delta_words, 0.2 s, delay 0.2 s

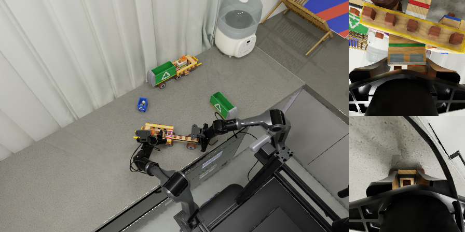R 140 1245 605, -38 92 5, -15 0 -99, 31. L -103 1169 616, 28 33 90, -94 29 19, 63. Camera 1302, 0 85 52, 100 0 0

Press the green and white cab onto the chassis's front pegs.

R right 0 close 31 L right 3 down 1 away 1 tipaway 0 close 41
